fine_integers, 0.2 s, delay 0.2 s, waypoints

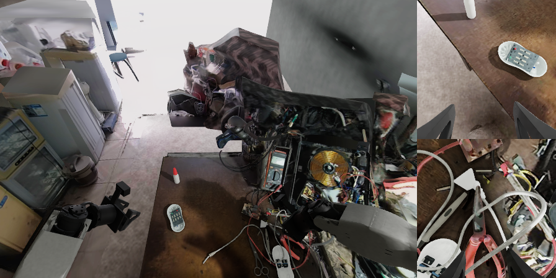R 459 -222 83, 21 17 -96, 64 -77 0, 39. L 496 331 147, 52 -42 -75, -62 -78 1, 59. Base. Camera 156 62 827, 71 0 -70, 0 -100 0
45925,-22239,8327,-28444,-10274,-3980,3856,49565,33092,14745,25763,-8893,9779,5876,0,0,0

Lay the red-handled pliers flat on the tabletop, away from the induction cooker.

45925,-20239,5327,-28460,-10260,-3997,3872,49492,33004,14756,25669,-9034,9691,5954,0,0,-5
